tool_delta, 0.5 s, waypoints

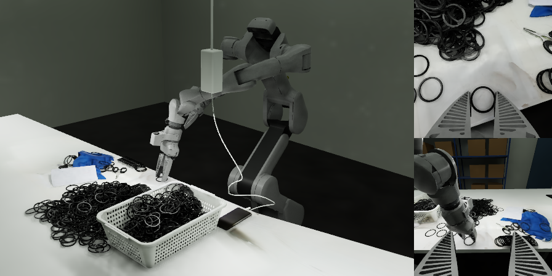R -150 662 2018, -62 38 -69, -74 2 67, 119. L -214 862 1841, -27 95 -16, -51 0 86, 52. Camera 879, 0 34 94, 100 0 0

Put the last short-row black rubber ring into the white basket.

L500502500500500500493
